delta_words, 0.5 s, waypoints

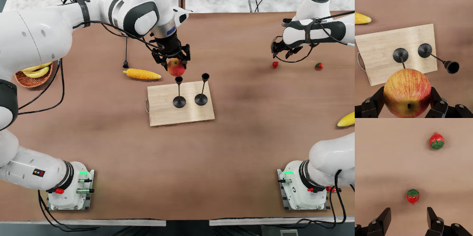R 525 933 707, 3 100 2, 100 -3 -8, 60. L -18 712 493, 21 97 -13, 98 -21 -5, 70. Camera 1030, -2 93 36, 100 2 0

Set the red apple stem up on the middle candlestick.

R right 7 down 4 away 9 tipnear 1 tipleft 2 L right 12 down 2 near 12 tipaway 0 close 40
